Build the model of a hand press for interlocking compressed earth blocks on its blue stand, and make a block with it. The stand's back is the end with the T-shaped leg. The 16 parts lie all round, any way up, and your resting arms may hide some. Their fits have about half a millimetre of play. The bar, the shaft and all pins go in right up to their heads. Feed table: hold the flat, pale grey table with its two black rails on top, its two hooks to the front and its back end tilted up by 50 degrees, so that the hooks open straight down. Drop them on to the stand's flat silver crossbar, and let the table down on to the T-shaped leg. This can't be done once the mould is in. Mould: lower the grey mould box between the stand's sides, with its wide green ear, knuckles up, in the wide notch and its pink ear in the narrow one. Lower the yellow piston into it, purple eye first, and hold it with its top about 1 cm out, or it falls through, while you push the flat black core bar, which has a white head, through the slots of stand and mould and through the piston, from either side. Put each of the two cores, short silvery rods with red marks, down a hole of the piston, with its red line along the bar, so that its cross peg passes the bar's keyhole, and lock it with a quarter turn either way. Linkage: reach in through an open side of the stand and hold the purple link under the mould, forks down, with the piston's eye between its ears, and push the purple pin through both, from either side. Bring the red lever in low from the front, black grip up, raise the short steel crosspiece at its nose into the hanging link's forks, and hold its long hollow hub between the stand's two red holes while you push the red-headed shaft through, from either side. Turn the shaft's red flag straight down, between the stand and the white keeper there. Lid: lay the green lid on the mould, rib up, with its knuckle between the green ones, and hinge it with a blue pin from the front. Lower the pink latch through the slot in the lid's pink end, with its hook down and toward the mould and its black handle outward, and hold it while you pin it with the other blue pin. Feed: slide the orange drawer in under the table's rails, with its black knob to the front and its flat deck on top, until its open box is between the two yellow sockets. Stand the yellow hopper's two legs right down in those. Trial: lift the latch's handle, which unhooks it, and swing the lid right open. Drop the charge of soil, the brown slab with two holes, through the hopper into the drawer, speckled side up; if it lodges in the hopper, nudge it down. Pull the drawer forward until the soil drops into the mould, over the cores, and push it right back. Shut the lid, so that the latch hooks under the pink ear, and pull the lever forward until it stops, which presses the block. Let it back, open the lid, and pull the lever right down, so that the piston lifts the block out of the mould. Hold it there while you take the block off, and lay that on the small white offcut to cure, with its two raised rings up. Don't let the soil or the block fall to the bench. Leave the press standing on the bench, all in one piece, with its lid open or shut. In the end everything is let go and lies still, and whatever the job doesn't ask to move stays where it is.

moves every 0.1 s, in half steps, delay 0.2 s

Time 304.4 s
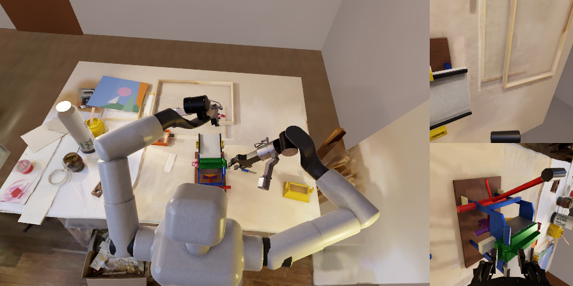C556 R524742384429571502429429496031e617699319 L512725437530581550495448586010e432664353

hold
hold
hold
R499496508498504502500e500500502
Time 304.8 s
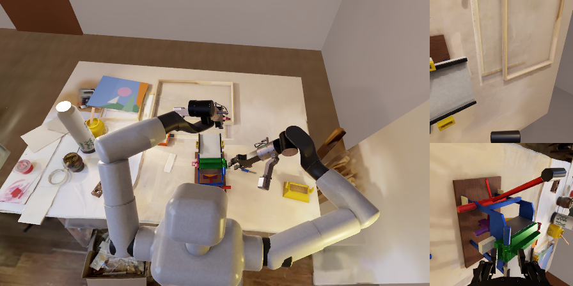C556 R524742384429571502429429496031e617699320 L515723434530580551502446584010e434661350

R495482531493516507500e497498506
R495468559487532513500e493496515
R498456585480542520500e490494521
R503450602472550523500e486494527
R510446610464556525500e483494532
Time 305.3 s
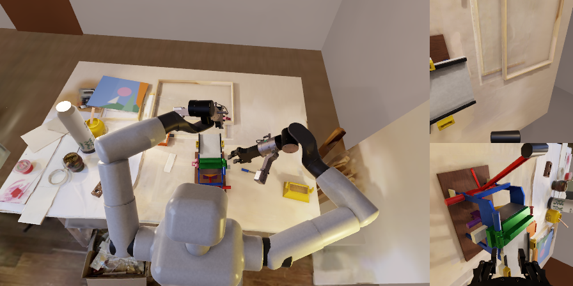C556 R523736392425565508436424512031e616698321 L515723434531580551502446584010e434661350

R518446607458558528500e483494532
R523450600454554528500e483494532
R524456586452548528500e481496532
R520462570454540528500e482496528
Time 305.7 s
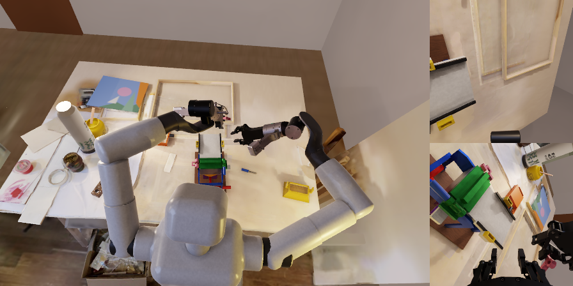C556 R526725414420555523464424554031e613697326 L515723434531580551502445584010e434661350

R517470555460532526500e484498524
R512478539470522519500e488498517
R506488522483512512500e493500511
R501496508492504505500e496500504
